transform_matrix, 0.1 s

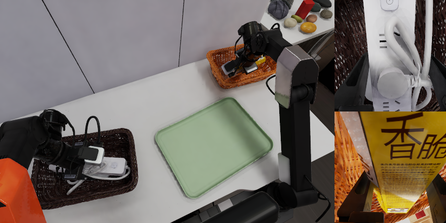R 506 -465 49, 37 -25 -90, 93 8 36, 53. L 307 216 70, -17 -34 -92, -89 46 0, 67. Camera 80 68 666, 47 -20 -86, -39 -92 0
right matrix: 0.017 0.929 0.370 0.506 0.966 0.080 -0.246 -0.465 -0.258 0.361 -0.896 0.049; gripper: 0.053
left matrix: -0.424 -0.889 -0.175 0.307 -0.819 0.459 -0.344 0.216 0.386 -0.003 -0.923 0.070; gripper: 0.067

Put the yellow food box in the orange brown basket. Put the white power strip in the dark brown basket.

right matrix: 0.015 0.933 0.360 0.505 0.967 0.078 -0.242 -0.465 -0.254 0.352 -0.901 0.048; gripper: 0.035
left matrix: -0.424 -0.889 -0.176 0.307 -0.818 0.459 -0.347 0.216 0.389 -0.003 -0.921 0.070; gripper: 0.047
